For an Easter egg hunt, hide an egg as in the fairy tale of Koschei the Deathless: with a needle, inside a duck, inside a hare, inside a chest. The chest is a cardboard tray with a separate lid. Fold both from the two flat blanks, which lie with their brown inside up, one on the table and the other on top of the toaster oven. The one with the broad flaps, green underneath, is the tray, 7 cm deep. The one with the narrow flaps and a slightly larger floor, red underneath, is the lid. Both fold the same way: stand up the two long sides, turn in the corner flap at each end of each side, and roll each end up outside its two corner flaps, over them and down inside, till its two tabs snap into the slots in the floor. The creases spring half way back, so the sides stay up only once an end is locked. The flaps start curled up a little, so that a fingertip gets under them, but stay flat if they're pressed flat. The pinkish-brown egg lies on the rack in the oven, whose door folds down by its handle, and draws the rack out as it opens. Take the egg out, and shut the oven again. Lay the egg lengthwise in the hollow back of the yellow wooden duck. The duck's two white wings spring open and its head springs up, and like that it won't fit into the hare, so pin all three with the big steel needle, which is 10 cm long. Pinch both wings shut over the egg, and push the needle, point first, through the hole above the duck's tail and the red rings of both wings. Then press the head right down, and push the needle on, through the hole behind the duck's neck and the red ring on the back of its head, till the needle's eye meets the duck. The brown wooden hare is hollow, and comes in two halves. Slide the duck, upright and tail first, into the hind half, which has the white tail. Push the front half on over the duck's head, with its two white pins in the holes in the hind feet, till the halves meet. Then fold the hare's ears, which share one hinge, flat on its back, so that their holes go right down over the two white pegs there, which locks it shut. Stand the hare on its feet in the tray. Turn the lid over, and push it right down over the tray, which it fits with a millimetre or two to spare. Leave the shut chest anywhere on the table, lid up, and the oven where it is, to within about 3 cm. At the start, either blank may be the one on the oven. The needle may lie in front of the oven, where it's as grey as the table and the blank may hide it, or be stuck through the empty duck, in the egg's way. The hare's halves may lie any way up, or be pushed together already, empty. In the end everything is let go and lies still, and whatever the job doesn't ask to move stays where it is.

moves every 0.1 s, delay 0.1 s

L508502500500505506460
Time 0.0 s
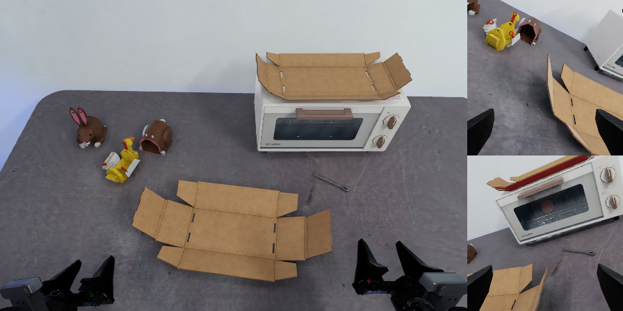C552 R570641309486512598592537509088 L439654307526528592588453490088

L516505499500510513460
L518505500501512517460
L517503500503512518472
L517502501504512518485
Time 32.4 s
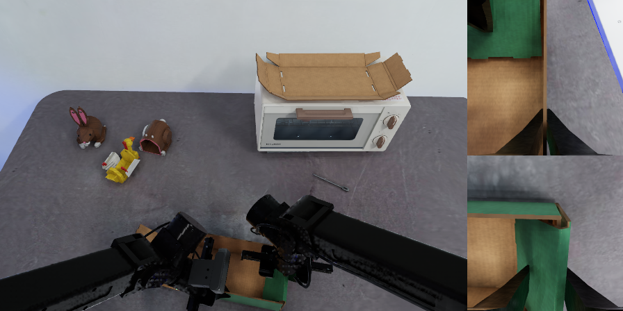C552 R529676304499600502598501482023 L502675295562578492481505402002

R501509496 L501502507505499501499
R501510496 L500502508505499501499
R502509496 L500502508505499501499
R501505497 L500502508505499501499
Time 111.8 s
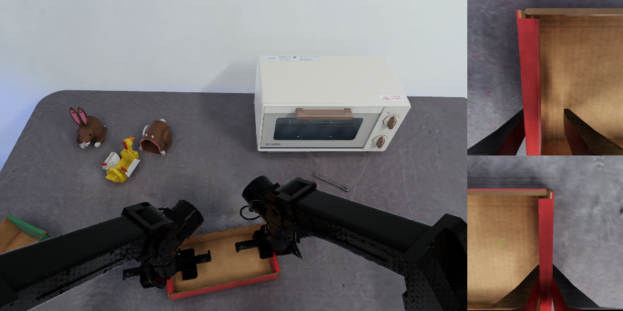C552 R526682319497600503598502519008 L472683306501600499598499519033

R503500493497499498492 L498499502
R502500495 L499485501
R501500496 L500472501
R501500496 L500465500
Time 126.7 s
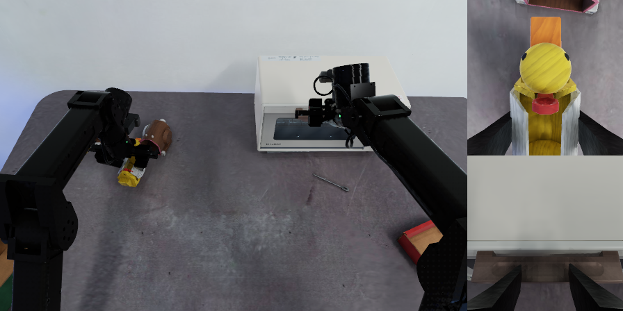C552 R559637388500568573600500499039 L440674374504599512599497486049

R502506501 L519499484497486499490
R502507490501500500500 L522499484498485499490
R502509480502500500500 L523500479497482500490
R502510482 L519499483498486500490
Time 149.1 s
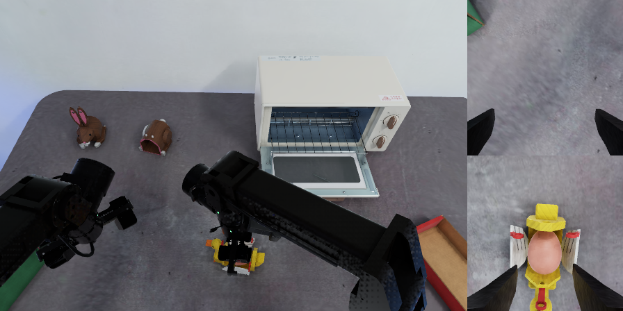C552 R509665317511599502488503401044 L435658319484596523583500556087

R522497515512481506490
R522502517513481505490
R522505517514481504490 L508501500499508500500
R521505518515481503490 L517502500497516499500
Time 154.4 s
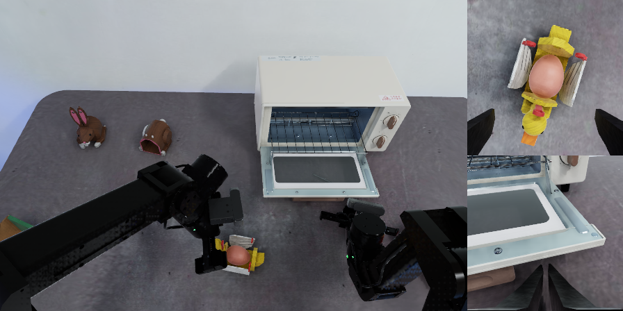C552 R583681354526533591596500472005 L499666319536593499506496400087

R500491509497500501500 L521508497503521495500
R500475503497500501500 L519514497503519495500
R500464505498500502500 L511510497502512497500
R499463507498499502500 L505503499501505498500
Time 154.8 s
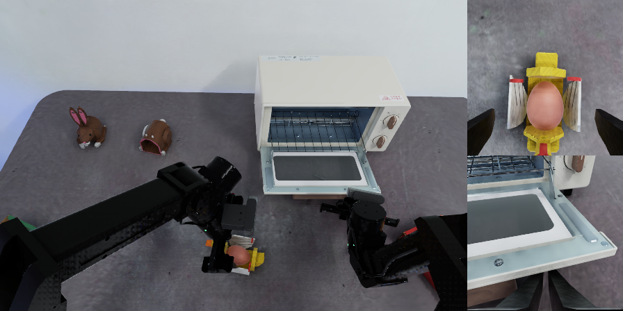C552 R583677357526537589596498472005 L507669318540591493482501402087

R499466510497499503500 L502500499
R500468511497500503500 L501500498
R500469514497500503500 L500500498
R500469517497500502500 L500500498
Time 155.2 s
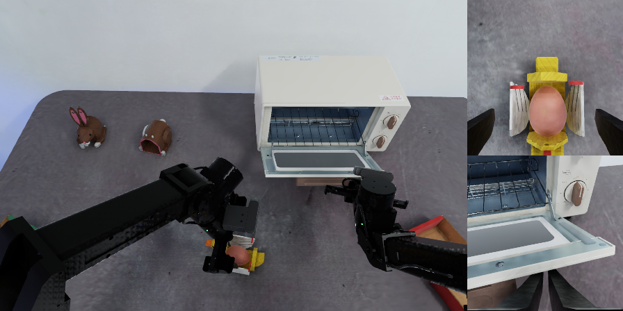C552 R583664361525541587596498473005 L508670318541591493479502402087

R500470520497500502500 L500500498
R500472522497500503500
R501475524497500503500
R501477526497500503500
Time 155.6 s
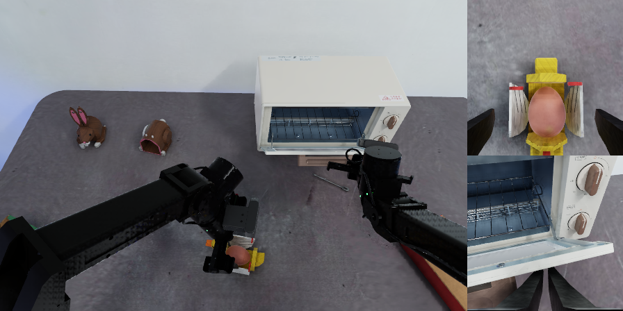C552 R583653368525546585596498473005 L508670318541591493479502402087

R500479528497500503500
R500482529497500503500
R501488525497500502500
R501493521496500502500
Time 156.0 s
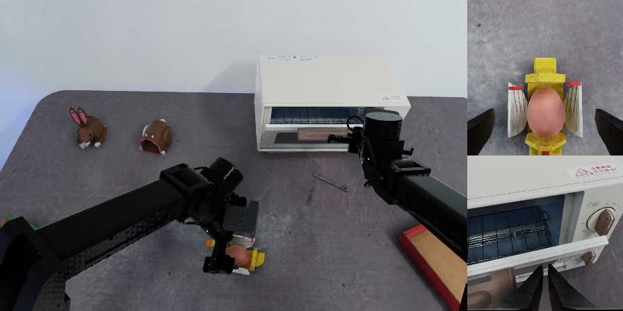C552 R583644380524549584596499473005 L508670318541591493479501402087

R501497519496500502500
R501498519496500502500
R501500519497500502500
R501500520497500503500
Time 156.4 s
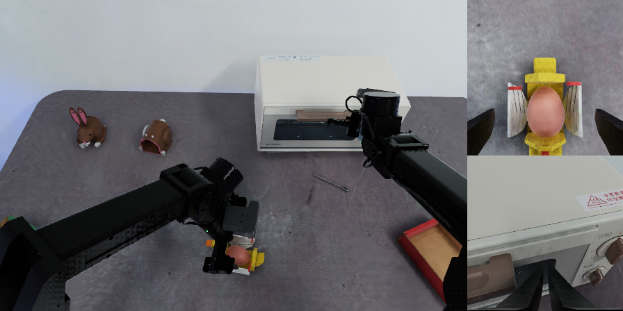C552 R583642388524552582596499473005 L508670318541591493479501402087

R500502512497500502500
R500503504
R500501496
R500500490
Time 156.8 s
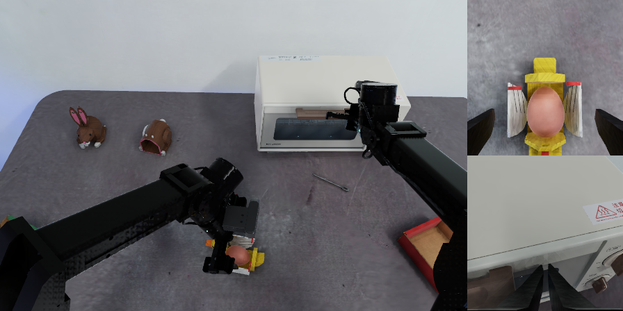C552 R583642391523555580596498473005 L508670318541591493479501402087

R500499488
R499497491
R499499493
R499499494
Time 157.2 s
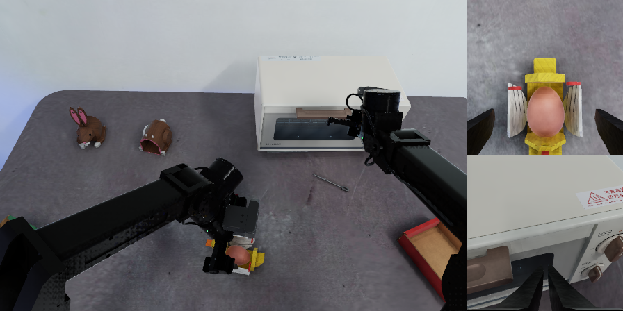C552 R583642386523555580596498473005 L508670318541591493479501402087

R499499494
R499498494
R499498495
R499499497
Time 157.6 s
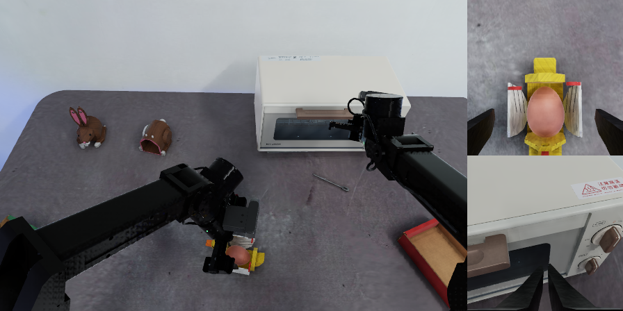C552 R583642384523555580596498473005 L508670318541591493479501402087

R499499500
R498499501
R498498501
R499498501
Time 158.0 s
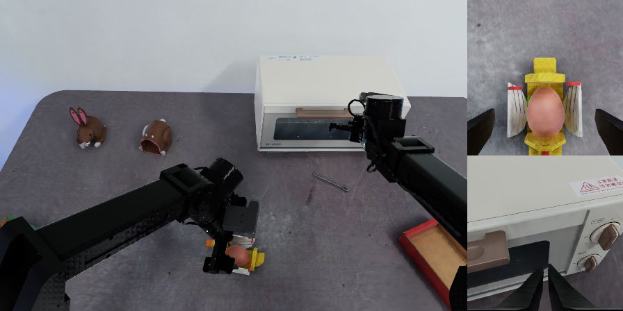C552 R583642383523555580596499473005 L508670318541591493479501402087

hold
hold
hold
hold
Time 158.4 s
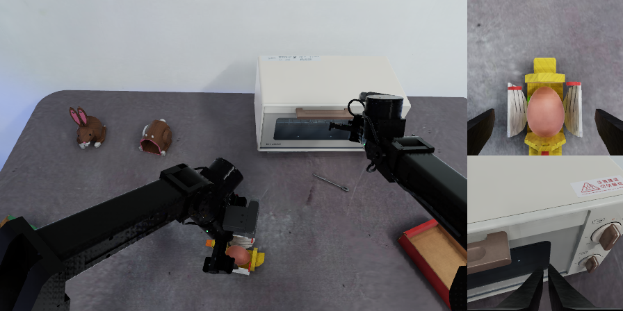C552 R583642383523555581596499473005 L508670318541591493479501402087

hold
hold
R502500493496495498525 L500512500
R504501486491489496525 L499524501
R504503481487484494514 L500531502
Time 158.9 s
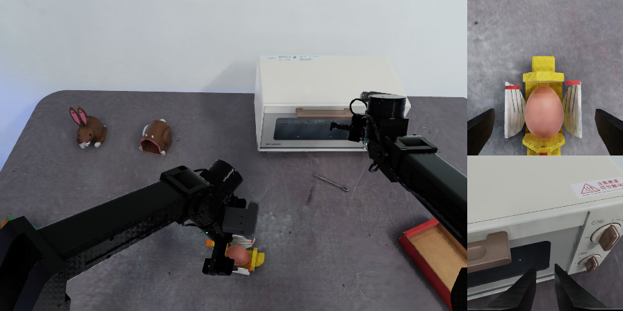C552 R583641382520556580597499476021 L507672317541591492479501402087

R503506480486482493500 L502531503
R502509479486482494500 L502518504501500499460
R502511479487481495500 L502507504501499499460
R502516481488480496500 L501501503501500500460
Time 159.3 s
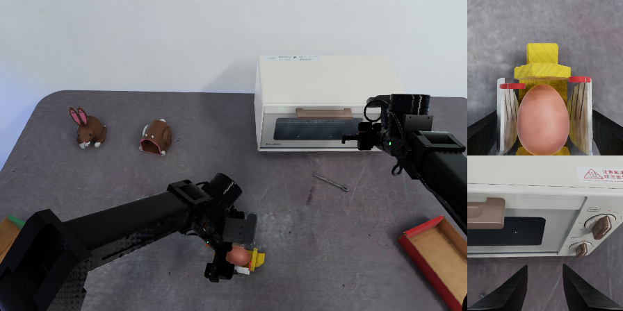C552 R586642375509567574599489497029 L507681318541591492479501402064

R501518483489480496500 L500501501500500500460
R500520485490479497500 L500501501500500500460
R499522487490479499500 L500501501500500500460
R498524488491478500500 L500501501500500500460
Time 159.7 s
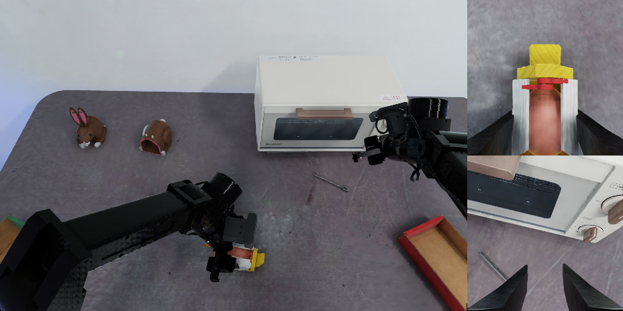C552 R587648370495575566597487522029 L508681318541591492480501402049

R497524488493478501500
R497524488494478502500
R498524489495478503500
R497525489497477505500
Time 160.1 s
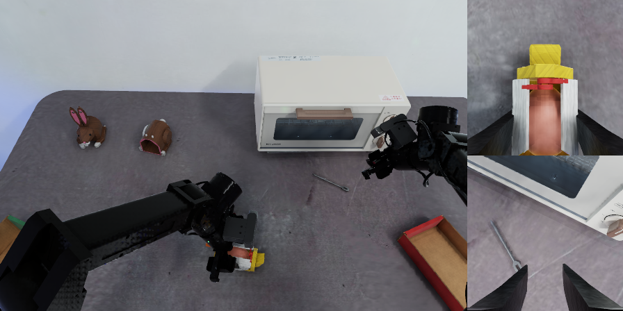C552 R588657366479580556588491546029 L508681318541591492480501402049

R497525488499477507500
R496524488501478508500
R496524488502478509500
R495524489504480509500
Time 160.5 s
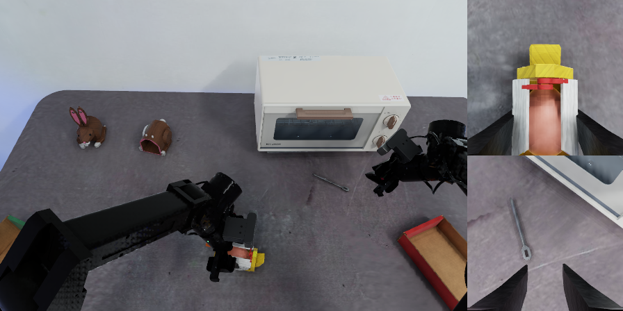C552 R589666363460578547574497567029 L508681318541591492480501402049

R495521489504483509500
R495515491504487508500
R493512494504490507500
R492510496503493506500
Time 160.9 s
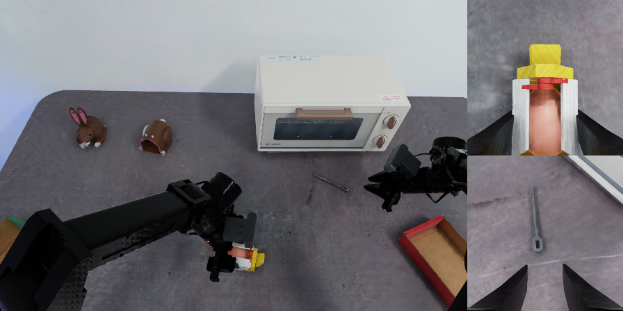C552 R589674360445572542561500580029 L508681318541591492480501402049

R492509497503494505500
R494508498502495504500
R494508498502496504500
R494508497502496505500
